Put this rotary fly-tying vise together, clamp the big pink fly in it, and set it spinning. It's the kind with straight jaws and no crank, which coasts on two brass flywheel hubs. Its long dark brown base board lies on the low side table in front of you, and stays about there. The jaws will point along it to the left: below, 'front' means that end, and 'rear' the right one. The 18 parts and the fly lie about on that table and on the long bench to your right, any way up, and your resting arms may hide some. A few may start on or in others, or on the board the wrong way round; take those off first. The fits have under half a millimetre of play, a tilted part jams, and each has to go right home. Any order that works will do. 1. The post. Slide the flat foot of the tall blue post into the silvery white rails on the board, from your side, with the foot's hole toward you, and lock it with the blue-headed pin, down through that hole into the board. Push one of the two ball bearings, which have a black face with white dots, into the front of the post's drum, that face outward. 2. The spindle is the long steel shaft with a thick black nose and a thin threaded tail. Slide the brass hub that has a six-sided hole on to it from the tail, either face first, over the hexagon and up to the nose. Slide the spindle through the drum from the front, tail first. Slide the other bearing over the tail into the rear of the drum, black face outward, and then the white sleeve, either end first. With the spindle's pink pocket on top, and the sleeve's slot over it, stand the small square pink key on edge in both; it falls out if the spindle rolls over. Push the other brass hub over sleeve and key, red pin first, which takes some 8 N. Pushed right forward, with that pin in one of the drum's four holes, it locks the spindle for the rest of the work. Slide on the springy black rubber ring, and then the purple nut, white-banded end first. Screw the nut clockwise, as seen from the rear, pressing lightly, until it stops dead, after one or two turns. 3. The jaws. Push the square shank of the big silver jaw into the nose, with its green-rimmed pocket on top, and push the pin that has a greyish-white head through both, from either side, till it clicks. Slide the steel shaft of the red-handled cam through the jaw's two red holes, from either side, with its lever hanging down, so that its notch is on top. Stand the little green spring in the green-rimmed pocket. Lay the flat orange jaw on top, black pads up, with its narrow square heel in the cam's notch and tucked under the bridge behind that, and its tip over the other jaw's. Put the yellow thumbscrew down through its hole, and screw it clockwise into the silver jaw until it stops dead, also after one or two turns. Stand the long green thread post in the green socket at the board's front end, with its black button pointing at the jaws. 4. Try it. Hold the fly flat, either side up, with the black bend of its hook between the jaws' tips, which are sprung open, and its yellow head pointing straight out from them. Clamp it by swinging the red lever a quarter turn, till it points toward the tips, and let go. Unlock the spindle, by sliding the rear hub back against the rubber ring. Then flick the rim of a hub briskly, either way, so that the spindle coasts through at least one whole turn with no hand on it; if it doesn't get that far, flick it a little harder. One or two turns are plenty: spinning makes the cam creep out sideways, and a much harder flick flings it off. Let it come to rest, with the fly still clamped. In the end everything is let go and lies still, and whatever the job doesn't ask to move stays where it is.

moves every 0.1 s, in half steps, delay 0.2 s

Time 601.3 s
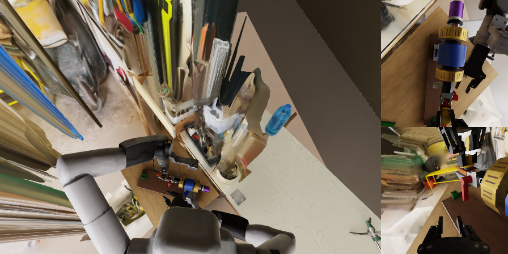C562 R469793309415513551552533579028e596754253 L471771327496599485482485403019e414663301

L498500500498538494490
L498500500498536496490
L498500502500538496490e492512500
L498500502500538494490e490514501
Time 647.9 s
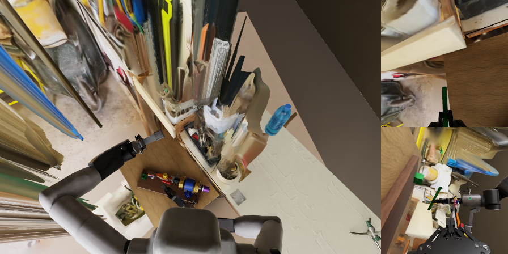C562 R466782319427488568487406469000e586755267 L435783381503582557541551425011e387696285

L479470477509526526491
L483474475509526524491
L485474475509526524491
L487476473509526526491
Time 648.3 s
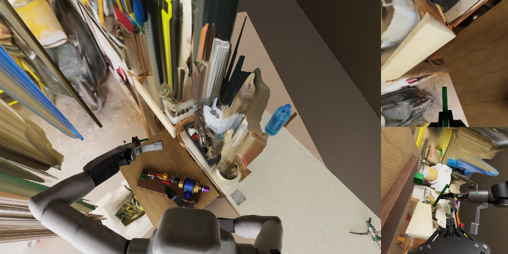C562 R466782319427488568487406469000e586755267 L431777376499578563514562423011e383692279

L489478473509526526491
L490482470509526524491
L491484472509526524491e482514451
L493486472509526524491e481520449
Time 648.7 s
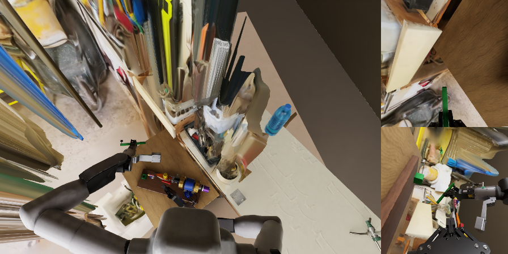C562 R466782319427488568487406469000e586755267 L428773371497573568486567427011e380690272

L494490470509526524491
L498494468509526524491
L498496468507526524491
L500496470507526524491
